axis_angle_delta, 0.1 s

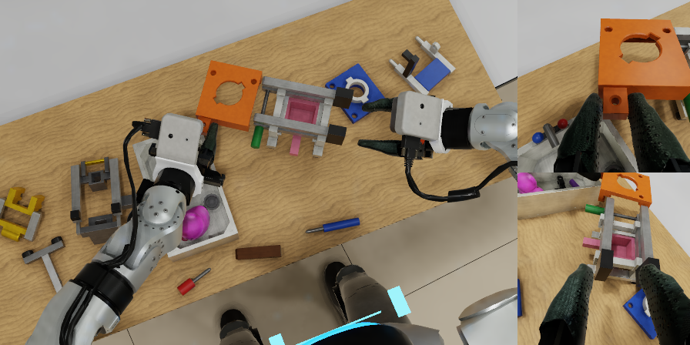R 285 -160 162, 51 69 -52, 85 -48 19, 36. L 379 40 115, 69 -50 -51, -59 -81 0, 18. Camera 85 78 951, 24 -10 -97, -38 -92 0

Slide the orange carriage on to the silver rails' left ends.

right position: -0.4 -0.2 -1.1; rotation: 0.58 0.73 -0.36 9.3; gripper: 3.6
left position: 0.2 0.2 0.2; rotation: -0.07 -0.39 0.92 0.7; gripper: 0.0
